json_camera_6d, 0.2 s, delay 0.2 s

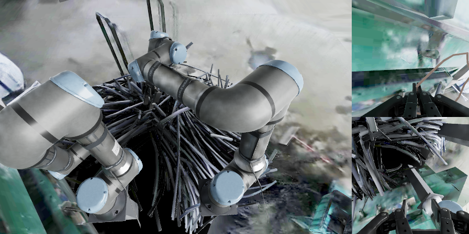R -130 -58 899, -20 89 42, 58 45 -68, 50. L -633 130 850, -85 39 35, -36 -92 17, 4. Camera 1164, 1 -52 -86
{"right": {"position": [-0.130, -0.058, 0.899], "rotation": [0.788, -0.109, 0.606, 0.582, 0.451, -0.677], "gripper": 0.050}, "left": {"position": [-0.633, 0.130, 0.850], "rotation": [-0.392, -0.016, -0.920, -0.356, -0.919, 0.168], "gripper": 0.004}}

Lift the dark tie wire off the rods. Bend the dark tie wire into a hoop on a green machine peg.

{"right": {"position": [-0.129, -0.058, 0.899], "rotation": [0.788, -0.109, 0.605, 0.582, 0.450, -0.677], "gripper": 0.050}, "left": {"position": [-0.645, 0.141, 0.843], "rotation": [-0.320, 0.007, -0.947, -0.356, -0.928, 0.113], "gripper": 0.000}}
